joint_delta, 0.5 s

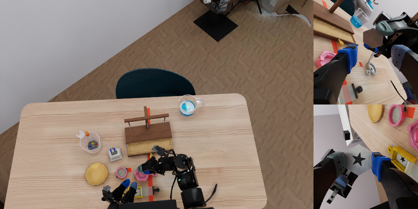R joints 15 8 -9 70 73 9 -75, 239 31 140, -8 92 -38, 1 -38 -92, 38. L joints 3 -41 67 77 -62 -25 -58, 187 80 143, 84 -54 1, -37 -56 74, 49. Camera -29 -26 1299, 44 -2 -90, -6 -100 -1

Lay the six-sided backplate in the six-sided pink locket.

R556521420437431693555495 L541393506624480677602501
